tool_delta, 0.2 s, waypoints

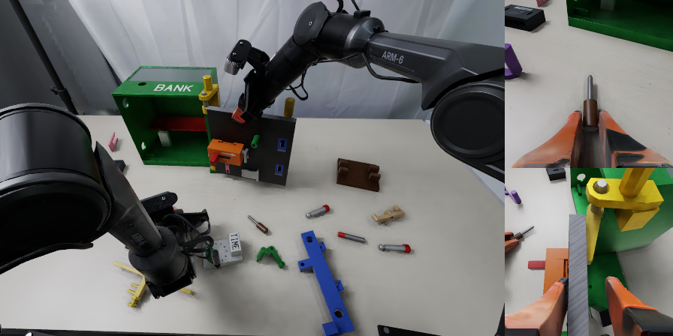R -27 266 450, -58 77 24, 29 -8 95, 35. L -202 468 320, -35 47 81, 91 0 40, 13. Camera 481, 0 70 72, 100 0 0

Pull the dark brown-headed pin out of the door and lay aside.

R488489502506496503501 L500500500500500500487
